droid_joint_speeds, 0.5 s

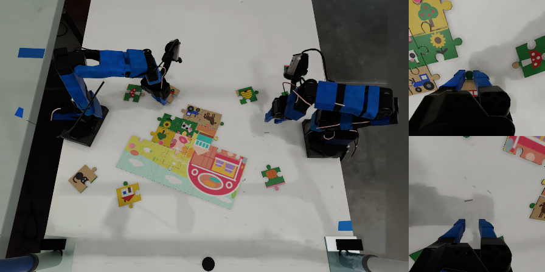R joints 17 -50 62 66 17, 28 -175 58, 5 20 -98, -3 98 20, 18. L joints -35 8 17 65 132, 77 130 38, 0 0 -100, 49 87 0, 10. Camera -262 -18 636, 37 2 -93, 8 -100 1

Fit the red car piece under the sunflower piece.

[0.00, 0.00, 0.00, 0.00, 0.00, 0.85, 0.28, 0.38, -0.40, 0.01, 0.66, 0.93]
